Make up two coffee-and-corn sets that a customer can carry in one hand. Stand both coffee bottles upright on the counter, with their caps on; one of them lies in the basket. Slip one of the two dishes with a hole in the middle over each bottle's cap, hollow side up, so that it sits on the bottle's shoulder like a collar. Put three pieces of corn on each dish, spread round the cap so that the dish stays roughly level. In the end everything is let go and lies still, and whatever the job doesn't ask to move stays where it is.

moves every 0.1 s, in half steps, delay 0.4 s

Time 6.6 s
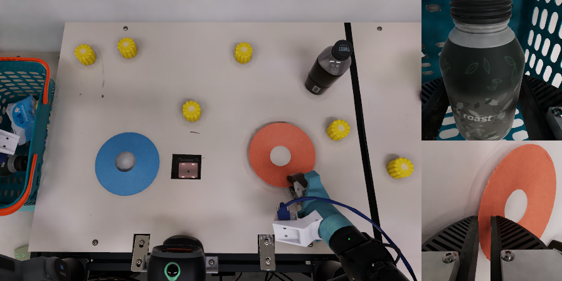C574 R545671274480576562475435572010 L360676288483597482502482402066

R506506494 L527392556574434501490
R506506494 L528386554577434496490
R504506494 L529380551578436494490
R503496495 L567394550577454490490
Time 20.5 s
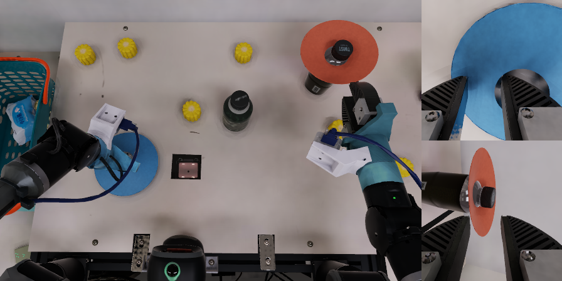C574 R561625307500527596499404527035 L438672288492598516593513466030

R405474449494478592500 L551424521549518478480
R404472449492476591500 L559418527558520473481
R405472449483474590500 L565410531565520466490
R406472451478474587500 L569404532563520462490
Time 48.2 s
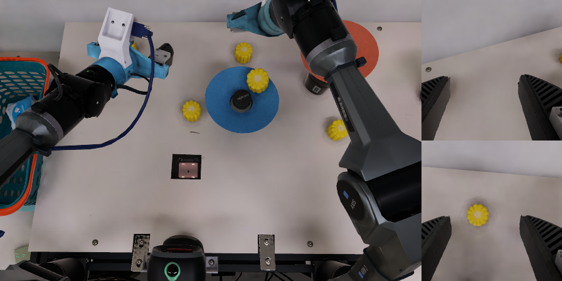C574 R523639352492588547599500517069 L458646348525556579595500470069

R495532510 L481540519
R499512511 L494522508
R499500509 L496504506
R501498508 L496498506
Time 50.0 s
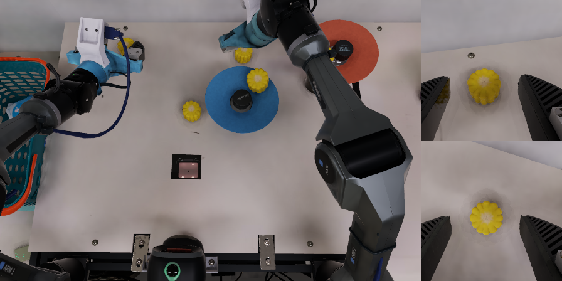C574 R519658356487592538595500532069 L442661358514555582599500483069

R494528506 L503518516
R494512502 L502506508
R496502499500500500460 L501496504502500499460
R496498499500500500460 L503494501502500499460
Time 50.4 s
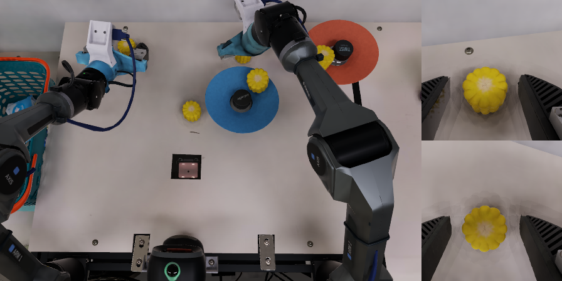C574 R519669358488592537595500532069 L442670362514556582599500483069

R496496499500500500460 L503494501502500499460
R496496499500500500460 L503496501502500499460
R496494499500500500460 L501494502502500499460
R498492501500500500460 L500492500502500499460
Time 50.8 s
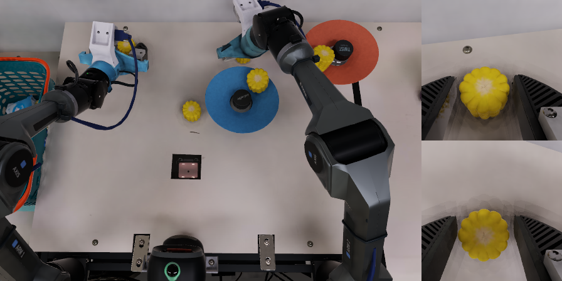C574 R519671358488592537595500532042 L442671363514555582599500483042

R500470500 L505460496
R499448498 L511428494500502500490
R510418497504502501490 L539406466494506494490
R518394498509504501490 L573400440486508490490
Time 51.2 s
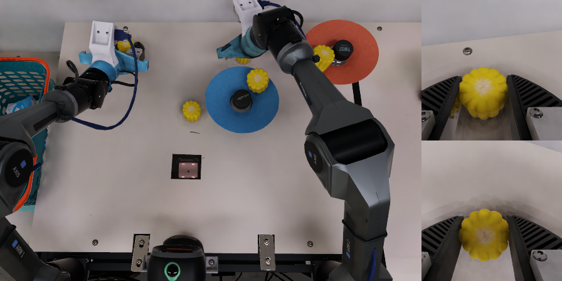C574 R519671359487592537595500532042 L442671363514555582599500483042

R526374502516504505490 L601408417481512487490
R531362505521506506490 L611418403480512490490
R544362505523508507490 L609424397480510490490
R552368498523510505490 L605426396482508491490
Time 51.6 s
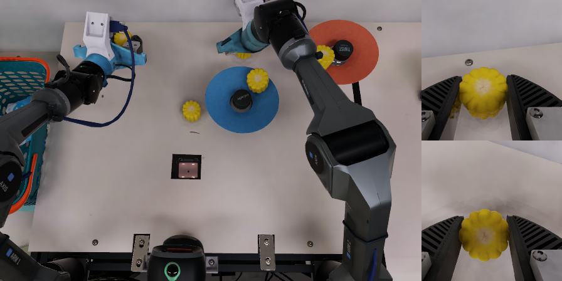C574 R519662359487591538595500532042 L446658361517555582598497482042

R567382485520512504490 L601424398485508494490
R578396475516514503490 L600420400487506494490
R592412466513516502490 L602422399488506495490
R601420461511518503490 L604428399489504497490
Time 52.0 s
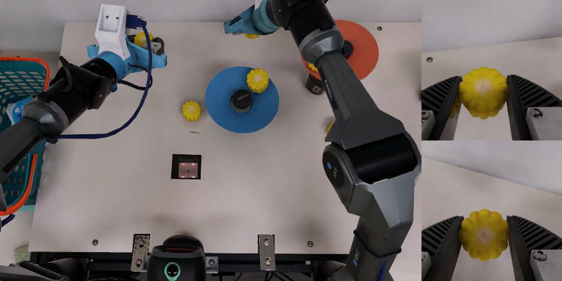C574 R523641360485585550596500528042 L465644346526561575596489476042

R606430457511522501490 L604446394487502500490
R608436456511522501490 L606460392487500504490
R609452460508522499490 L605482390488498508490
R615468465506524498490 L605498390487496511490
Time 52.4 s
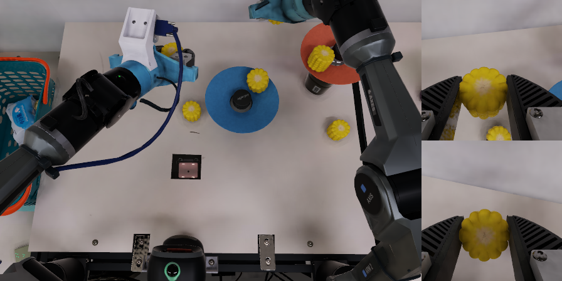C574 R537627355488582557598500520042 L484631330532564570595483472042

R602482471504522499490 L594516402489494512490
R589492475504520499490 L583522414492492513490
R559502487504514499490 L551526443497492511490
R535508497504508499490 L526530469499492509490
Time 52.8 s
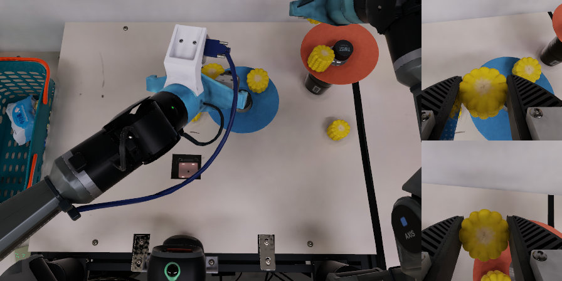C574 R554619349495580560600500508042 L504625312533568565594482471042

R517504501 L505522488500494506490
R509496501 L491512499500494506490
R508492499 L488506502500496506490
R508490499 L488502502502496506490
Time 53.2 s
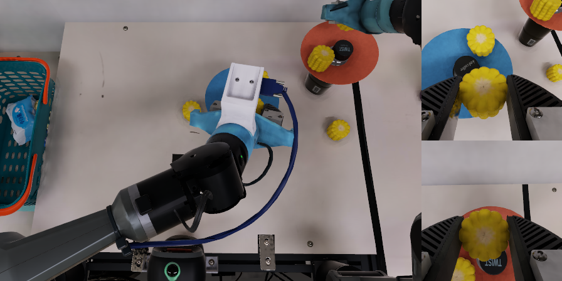C574 R565621346501580560600500499042 L518629300530572563595485472042

R508490499 L490502501502496506490
R508490499 L489502499502496506490
R506490500 L491504499
R504492499 L496502499
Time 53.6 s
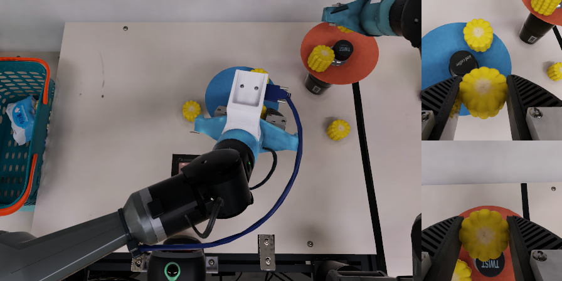C574 R565622346501580560600500499042 L518630300528572563595485474042

R502496499
hold
hold
hold
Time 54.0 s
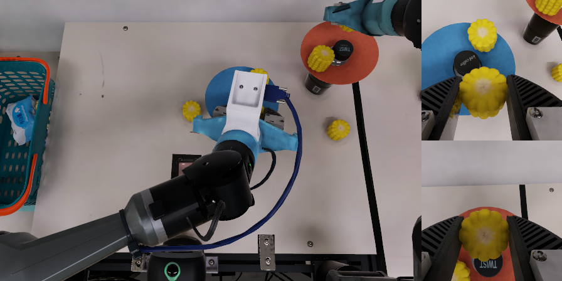C574 R566620346501579561600499499042 L516630300526572565596488475042

hold
R502518512 L501518508
R504536526 L501536515
R503548528 L501544515
R502556525 L501544510497502499490
R501554515 L500538506
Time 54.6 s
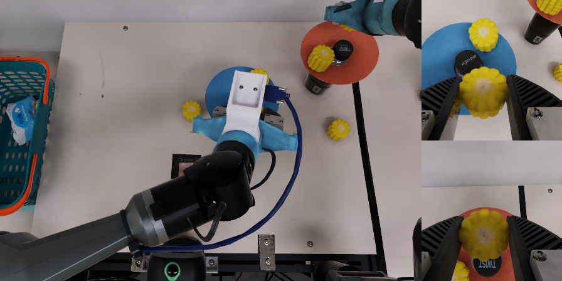C574 R566620347502578562600499498042 L516631300525572565596488475042

R501546508 L502532506
R500540506 L503530503
R499540504 L503528503
R499530504 L501520504
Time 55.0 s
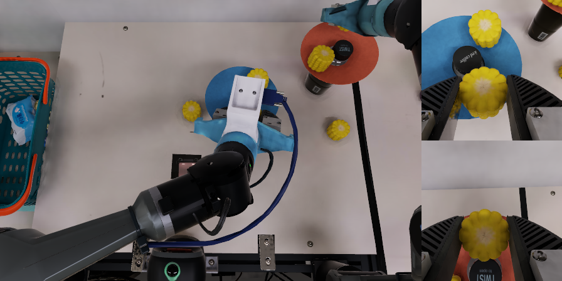C574 R567626349502578562600499498042 L516637301525573564596488475042

R499522504 L501512504
R499514504496500501515 L501508502502502499516
R499512503496500501515 L501506502502502499516
R499512503498500501513 L499506503499502498513
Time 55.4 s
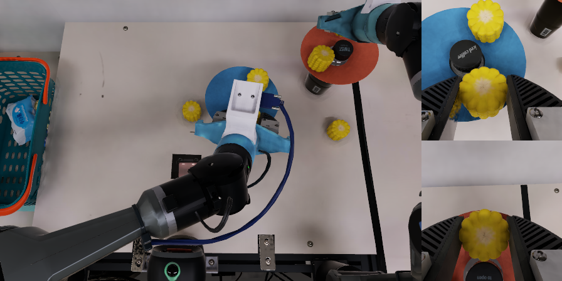C574 R567631350502578562600499498042 L517640302525573564596488475042

R499510503 L499506503
R499510503 L500504500
R498508501
R498504501
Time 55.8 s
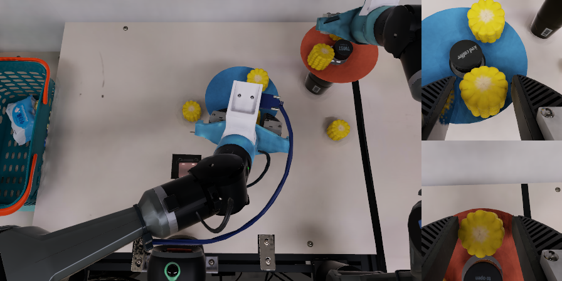C574 R567632350502578562600499498055 L517641302526572565596488475056

hold
hold
R498492501 L500492500
R498486501 L500486500
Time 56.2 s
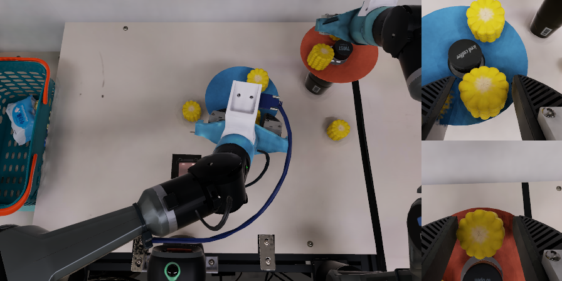C574 R567633350502579562600499498055 L517642302526572564596487475056

R499456498 L500460500
R499432496 L498434501
R503424463504502501515 L473426502509508501515
R507430430511502501515 L448432500518520503515
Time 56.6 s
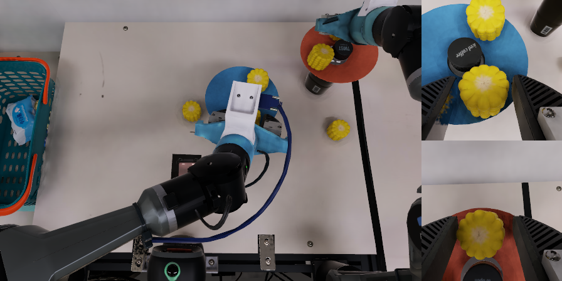C574 R567632350502578562600499498055 L517642302526573563596488474056

R512450389521504500509 L418458499527532504508
R517462366532506500500 L403482500533542504500
R519490359537506498500 L391494502540546502500
R519514359539508498500 L385494502544548498500
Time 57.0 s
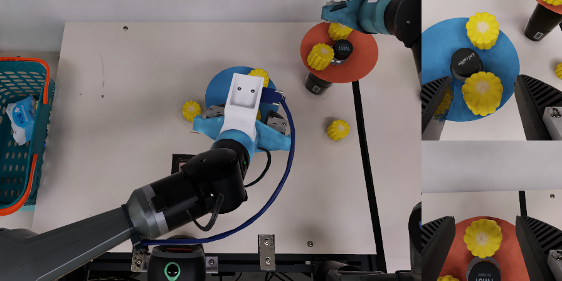C574 R567622347502577564600499498068 L514632302530571564594488470069

R517550372535508497500 L401518505538546500500
R515576384529508499500 L421544509532546502500
R513604410519506500500 L454574526520544504500
R511620429510506499500 L473590538511544503500
